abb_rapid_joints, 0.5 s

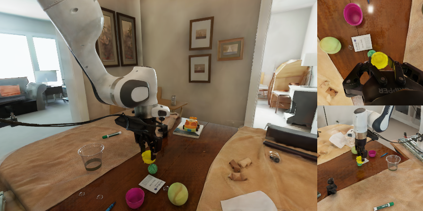R joints -23 19 21 -131 -15 148 5, 530 -7 76, 0 -1 -100, -9 100 -1, 58. Camera 204 -449 435, 63 73 -27, 75 -66 -1
MoveAbsJ [-22.9,19.2,21.3,-131.2,-15.0,148.5,5.4], vmax, fine, tool0;
g_MoveTo 57.6;

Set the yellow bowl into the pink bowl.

MoveAbsJ [-31.1,5.1,22.7,-146.4,-4.8,151.3,-10.1], vmax, fine, tool0;
g_MoveTo 17.0;
